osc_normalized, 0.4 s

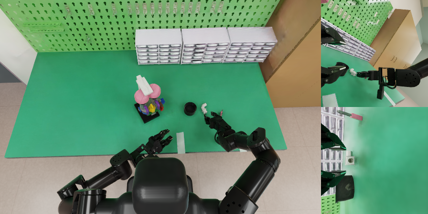R 569 -324 49, 78 27 -57, -33 94 0, 45. L 381 -50 201, 63 -78 -4, -45 -32 -83, 46. Camera 28 -7 1248, 45 0 -89, 0 -100 0

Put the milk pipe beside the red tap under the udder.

[0.000, 0.000, 0.000, 0.000, 0.000, 0.000, 0.14, -0.041, -0.067, 0.008, 0.013, -0.063, -0.012, 0.16]
